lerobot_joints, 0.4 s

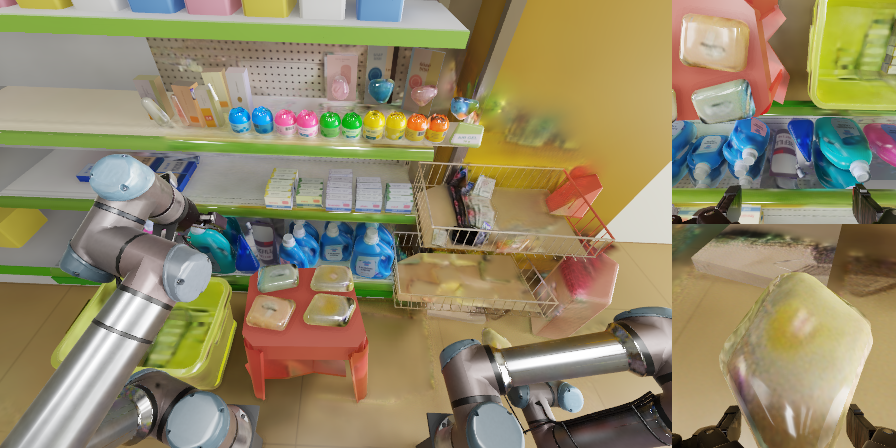R joints 4 -24 132 -194 -56 83, 305 -646 83, 55 11 -83, 19 -98 0, 83. L joints 71 -126 111 -102 -81 -16, 377 376 762, 47 0 -88, 0 100 0, 88. Camera -124 36 1320, 69 1 -72, 3 -100 2
{"right_j1.pos": 3.8, "right_j2.pos": -24.1, "right_j3.pos": 132.4, "right_j4.pos": -193.8, "right_j5.pos": -56.0, "right_j6.pos": 82.5, "right_grip.pos": 95, "left_j1.pos": 71.2, "left_j2.pos": -125.8, "left_j3.pos": 111.2, "left_j4.pos": -101.8, "left_j5.pos": -80.9, "left_j6.pos": -16.2, "left_grip.pos": 100}

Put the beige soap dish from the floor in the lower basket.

{"right_j1.pos": 2.7, "right_j2.pos": -27.5, "right_j3.pos": 134.7, "right_j4.pos": -191.9, "right_j5.pos": -56.1, "right_j6.pos": 81.1, "right_grip.pos": 78, "left_j1.pos": 71.2, "left_j2.pos": -125.8, "left_j3.pos": 111.2, "left_j4.pos": -101.8, "left_j5.pos": -80.9, "left_j6.pos": -16.2, "left_grip.pos": 100}
